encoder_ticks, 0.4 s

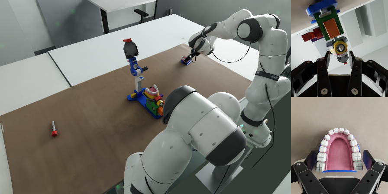R joints -15 22 4 -120 47 166 -68, 665 -532 14, 48 12 -87, 25 -97 0, 87. L joints 53 -18 -144 -140 79 94 47, 291 23 119, 98 17 2, -17 91 37, 46. Camera -175 522 868, 57 -42 -70, -59 -81 0
1883,2302,2096,682,2585,3941,1279,87,2650,1840,409,456,2951,3121,2578,46

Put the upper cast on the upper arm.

1883,2300,2096,681,2585,3941,1279,88,2650,1840,409,456,2950,3121,2578,46
